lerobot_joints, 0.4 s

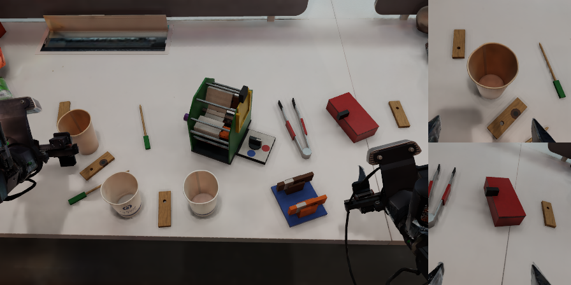R joints 8 66 25 19 6 -14, 362 -266 122, 91 3 -41, 15 -96 25, 63. L joints 12 74 49 -11 9 2, 390 355 155, 79 0 -61, 6 -100 8, 68. Camera 8 8 711, 57 5 -82, 4 -100 -4
{"right_j1.pos": 8.1, "right_j2.pos": 66.5, "right_j3.pos": 25.1, "right_j4.pos": 18.5, "right_j5.pos": 5.7, "right_j6.pos": -13.5, "right_grip.pos": 72, "left_j1.pos": 12.2, "left_j2.pos": 74.1, "left_j3.pos": 49.5, "left_j4.pos": -11.1, "left_j5.pos": 8.6, "left_j6.pos": 1.7, "left_grip.pos": 78}

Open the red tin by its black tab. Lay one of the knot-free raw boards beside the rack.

{"right_j1.pos": 8.9, "right_j2.pos": 74.8, "right_j3.pos": 31.2, "right_j4.pos": 19.0, "right_j5.pos": 7.7, "right_j6.pos": -17.7, "right_grip.pos": 62, "left_j1.pos": 13.5, "left_j2.pos": 88.7, "left_j3.pos": 67.3, "left_j4.pos": -20.8, "left_j5.pos": 7.4, "left_j6.pos": 2.9, "left_grip.pos": 69}
